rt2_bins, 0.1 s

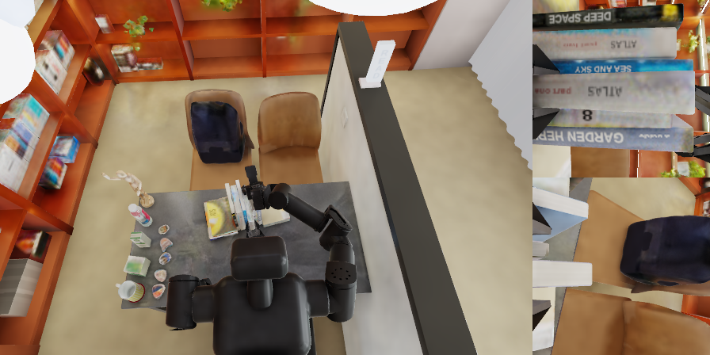R 551 36 237, 66 16 -74, 24 -97 -1, 60. L 411 49 101, 98 21 0, 21 -98 0, 26. Camera -109 -29 1480, 49 0 -87, -5 -100 -2

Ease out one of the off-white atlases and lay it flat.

0 131 128 136 128 127 128 112 123 127 129 128 128 129 255
